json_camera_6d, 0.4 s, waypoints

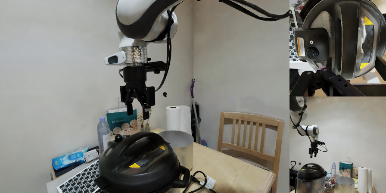R -24 65 477, 5 99 16, 71 8 -70, 76. Camera 535, -5 -99 -16
{"arm": {"position": [-0.024, 0.065, 0.477], "rotation": [0.704, -0.151, 0.694, 0.708, 0.077, -0.702], "gripper": 0.076}}

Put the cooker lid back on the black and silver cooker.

{"done": true}
